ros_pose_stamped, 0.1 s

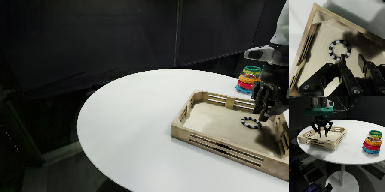R 406 81 63, 1 0 -100, -78 62 -1, 32. Camera 281 573 350, 76 -43 -48, -51 -86 -5
pose: {position: {x: 0.4061, y: 0.0815, z: 0.0630}, orientation: {x: -0.434, y: 0.901, z: -0.003, w: 0.002}}
gripper: {position: 0.0324}

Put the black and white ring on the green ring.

pose: {position: {x: 0.4052, y: 0.0817, z: 0.0543}, orientation: {x: -0.434, y: 0.901, z: -0.002, w: 0.000}}
gripper: {position: 0.0317}
